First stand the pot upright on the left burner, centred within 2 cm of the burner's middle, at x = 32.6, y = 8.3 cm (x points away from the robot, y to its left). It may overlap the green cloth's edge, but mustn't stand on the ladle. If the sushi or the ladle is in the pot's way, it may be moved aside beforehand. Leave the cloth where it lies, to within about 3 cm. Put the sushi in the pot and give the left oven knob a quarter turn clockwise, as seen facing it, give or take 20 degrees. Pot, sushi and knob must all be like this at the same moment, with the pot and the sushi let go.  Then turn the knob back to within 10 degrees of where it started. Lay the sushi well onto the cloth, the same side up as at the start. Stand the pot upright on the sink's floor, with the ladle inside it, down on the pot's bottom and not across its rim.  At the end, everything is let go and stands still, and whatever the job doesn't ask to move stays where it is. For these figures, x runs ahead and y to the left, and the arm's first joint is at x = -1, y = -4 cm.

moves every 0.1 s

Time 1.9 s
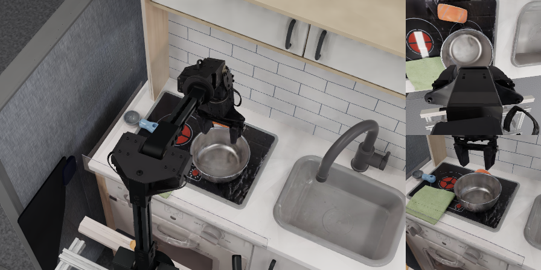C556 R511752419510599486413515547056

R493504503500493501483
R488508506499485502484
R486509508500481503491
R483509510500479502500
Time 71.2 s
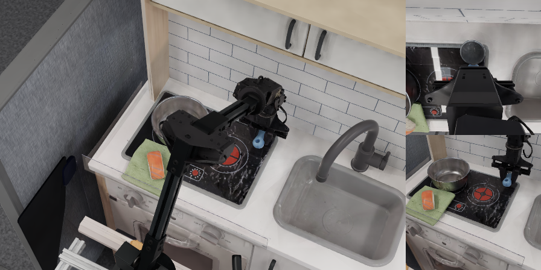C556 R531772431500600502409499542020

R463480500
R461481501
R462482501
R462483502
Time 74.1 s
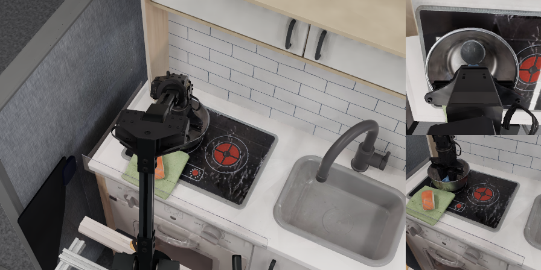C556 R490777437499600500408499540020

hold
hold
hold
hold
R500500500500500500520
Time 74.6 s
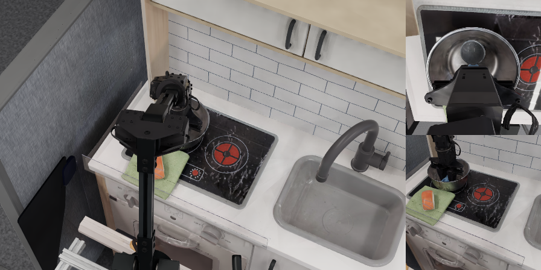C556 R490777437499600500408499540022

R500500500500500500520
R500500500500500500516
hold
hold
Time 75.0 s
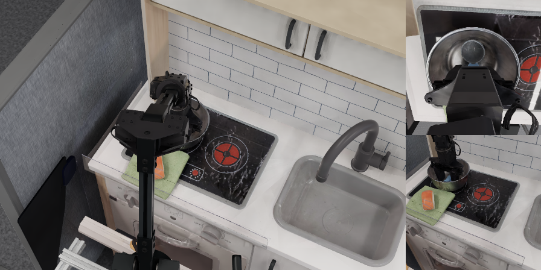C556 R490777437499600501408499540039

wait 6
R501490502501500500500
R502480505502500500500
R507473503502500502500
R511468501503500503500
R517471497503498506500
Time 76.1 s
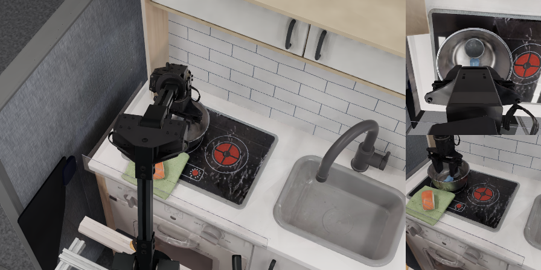C556 R489770437498600502408497539039

R523474493503496507500
R525485493503498507500
R522494495502499506500
R518499495500498505500
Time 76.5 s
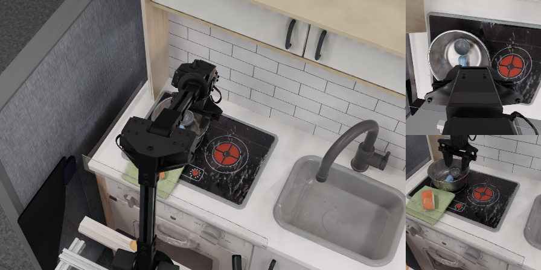C556 R498763435488599505406487533039

R514500496500498505500
R511501498501499504500
R509503500501499503500
R508504501
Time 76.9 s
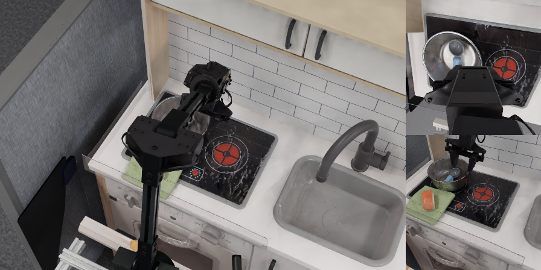C556 R502764435484598507406483531039

R508503502500499502500
R508503503501499503500
R507503502501499503500
R505502500
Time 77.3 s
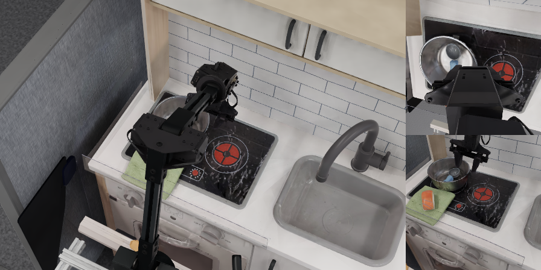C556 R504765436482598508406480529039

R503500499
hold
hold
hold
R499508499499499502495
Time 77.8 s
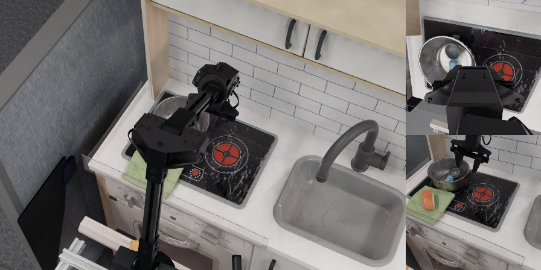C556 R504765436481598508406480529038

R498515498499499502495
R498517498
R498513500499500501500
R497512500499499501500
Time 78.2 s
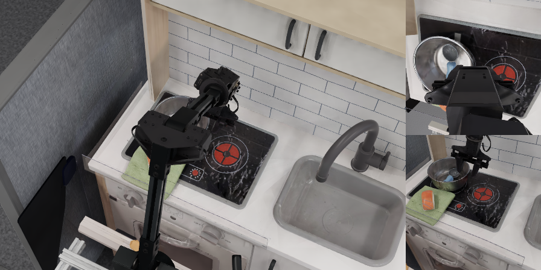C556 R504769436479598506407478528035

R496510501
R496508501
R496508501
R496509501500499500500
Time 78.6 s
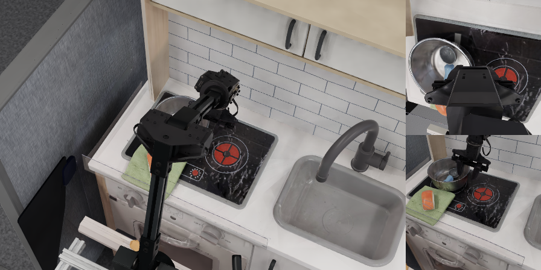C556 R504772436479598507407478529035

R497508500
R498506500
R498504500
R498502500
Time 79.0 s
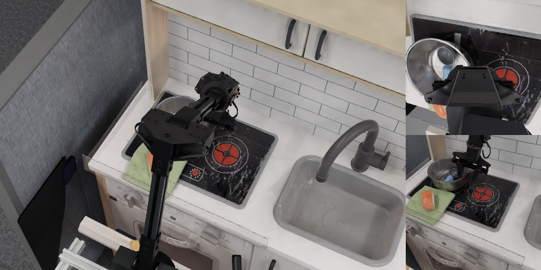C556 R504773436479598506407478529035

R498502500
R498502500
hold
hold
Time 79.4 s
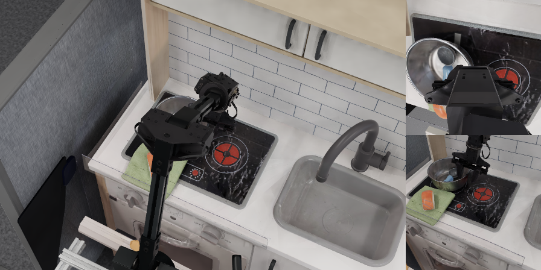C556 R504774436479598507407478529035

hold
hold
R500500500500499500465
R500500500500499500465
R500500500500500500481
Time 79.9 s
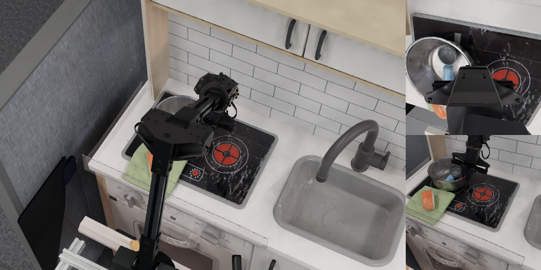C556 R503774436479598507407478528006

R500500500500500500495
R500500500500500500495
R500500500500500500495
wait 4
R503489501501501499495
R507479502502502498495
R510480493501500499495
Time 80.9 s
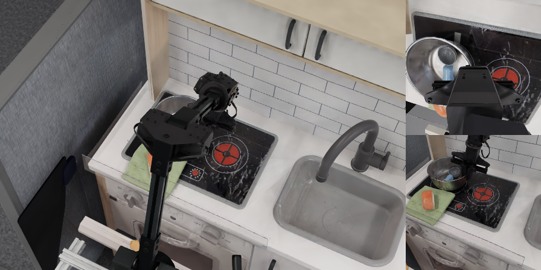C556 R503772436479598506406478527006

R513481484500499500495
R517484476499497500495
R523486470499496499495
R525487468500497499495
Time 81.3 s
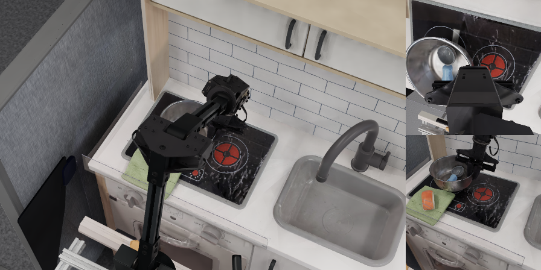C556 R509767428479598505405479521006

R524488469500497500495
R525489469500497500495
R525490468500497500495
R524490468500497500495
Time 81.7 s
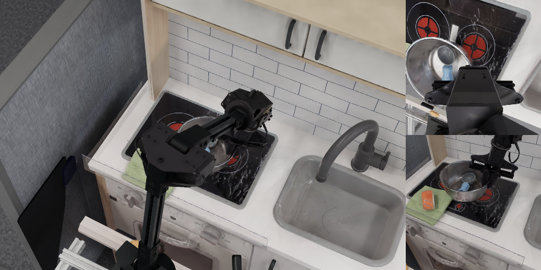C556 R517764418478598504404478515006

R525490468500496499495
R526490470500497499495
R527489471500497499495
R528492472499497499495
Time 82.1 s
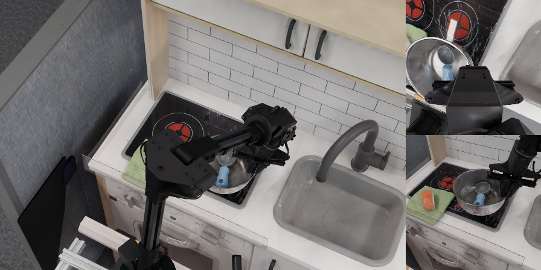C556 R527762405478598502403478507006

R527495472499497500495
R528495473500497500495
R529495472499497500495
R530496473499497500495
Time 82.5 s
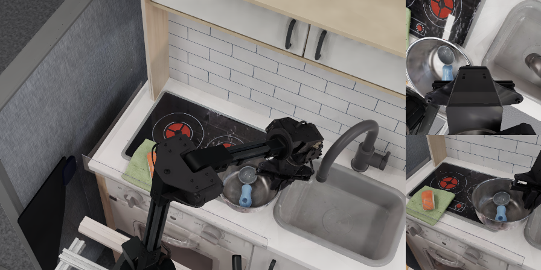C556 R537760395479598501402479500006

R532496474499498500495
R532497476499498500495
R533499477499498500495
R533499479499498501495
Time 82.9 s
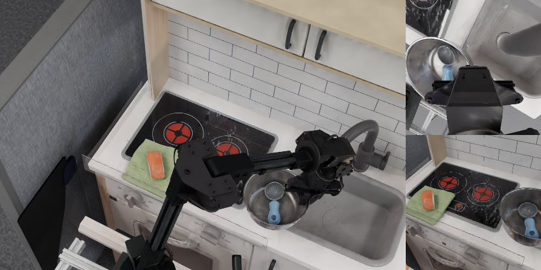C556 R550760388479598500402479494006

R534500480499498501495
R535501482
R535503484499499500495
R536503487
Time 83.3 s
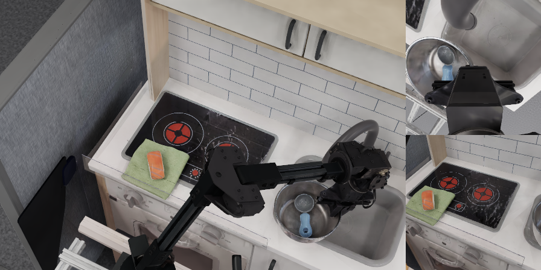C556 R562761383480598499402480491006

R536504489
R536506493
R536508496499502501495
R533510502500503501495
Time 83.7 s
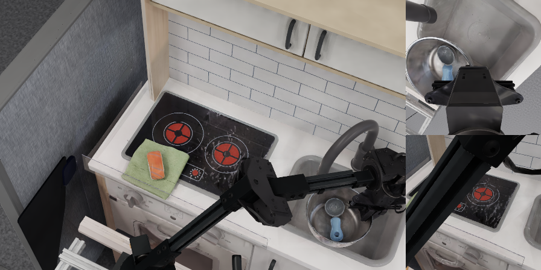C556 R576763382479598499403479492006

R531513507500503501495
R524517514
R518521519500503500495
R508522519500504500495
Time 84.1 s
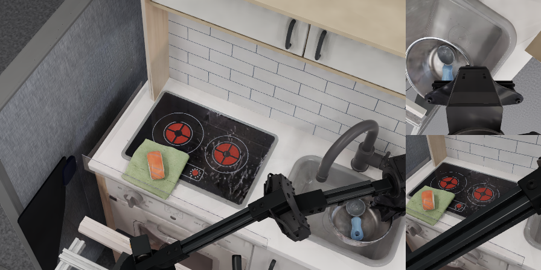C556 R588770385480598500402480495006

R501520518500504500495
R491521520500503500495
R487520520500503499495
R488510511
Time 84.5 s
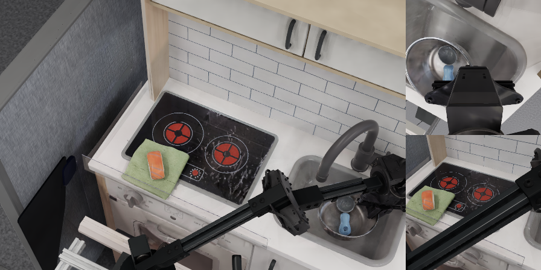C556 R584782393477597500403477499006

R491506508500502499495
R491507507501503498495
R490507506
R493504505
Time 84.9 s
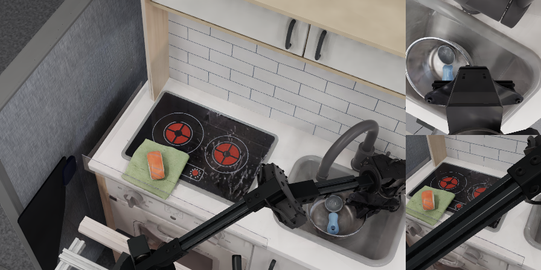C556 R581787395478598501402478501006

R497503504500501500495
R500503503
R500504501
R499505500
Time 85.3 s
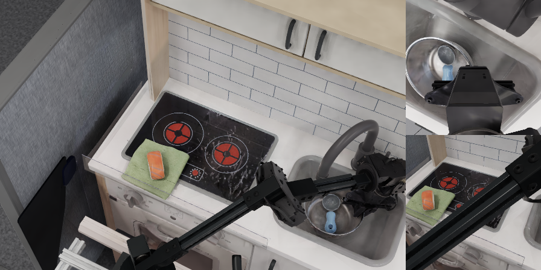C556 R580788396479598501402479501006

R499505500
R499506500499501501495
R499505500
R499504500
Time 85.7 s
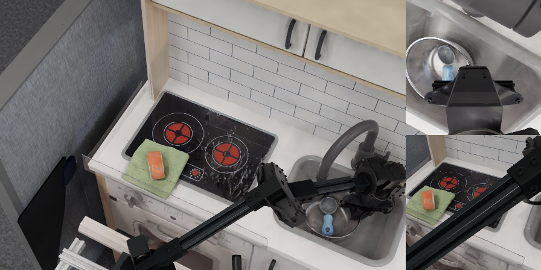C556 R579791396478598501402478501006

hold
hold
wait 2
R501500501500501500529
R500500500500501500529
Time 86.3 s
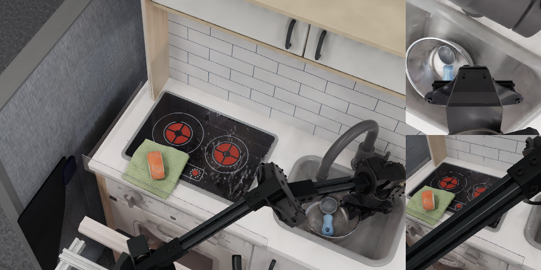C556 R579791396478597501403478502013

R499501499500500500520
hold
R502498500
hold
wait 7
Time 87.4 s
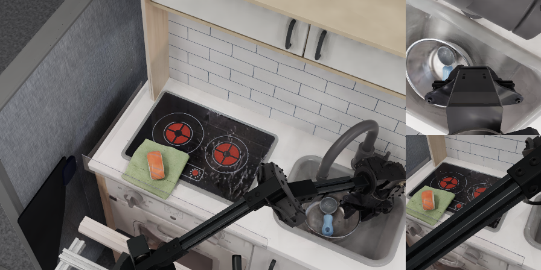C556 R579792396478598501402478502033

R504488499500501499523
R508477498500502498523
R506473490500501499512
R503471483499501500500
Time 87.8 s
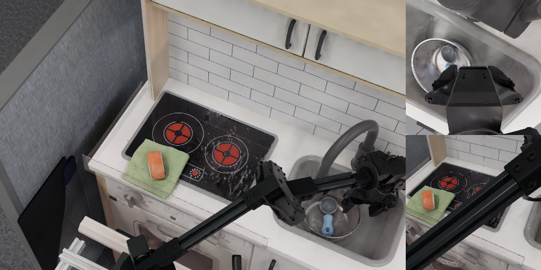C556 R581785397480598501402480502055

R497473477
R493474472
R490475468
R490475468
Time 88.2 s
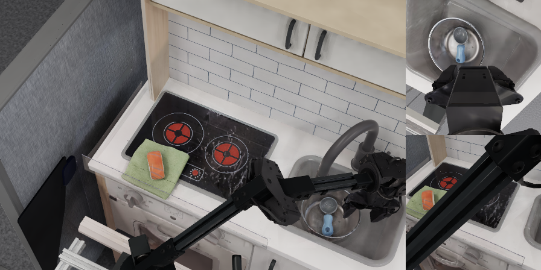C556 R577775388478598501403478503055

R490476470
R491478472
R496486482
R499495492
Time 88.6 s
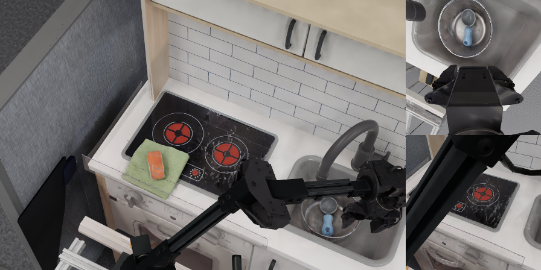C556 R574769379479598501402479504055

R500500497
R500500498
R500499498
R500499498
hold
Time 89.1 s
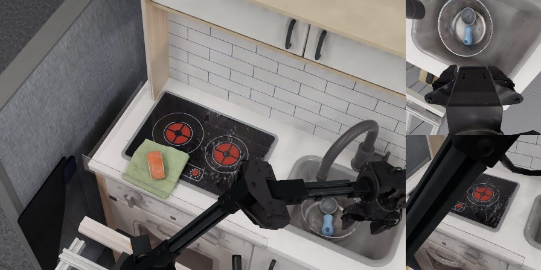C556 R574769379479598501402479504055

hold
hold
hold
hold
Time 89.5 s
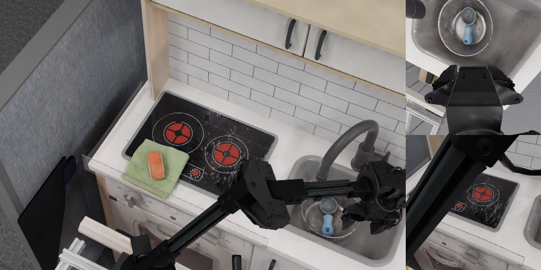C556 R574768379479598501402479504055

hold
hold
hold
hold
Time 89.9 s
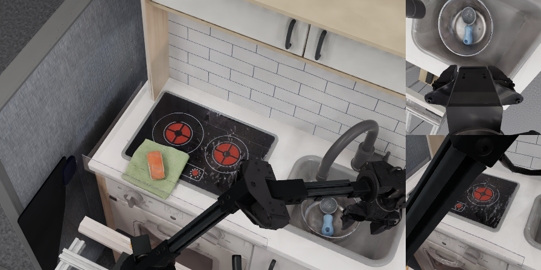C556 R574769379479598501402479503055

hold
hold
hold
hold
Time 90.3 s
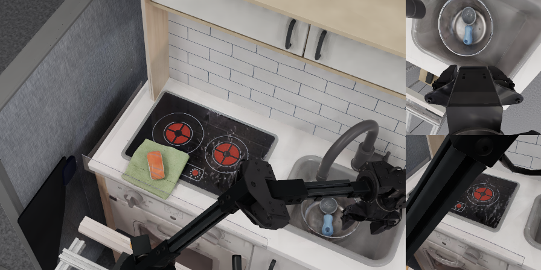C556 R574769379479598501402479503055

done
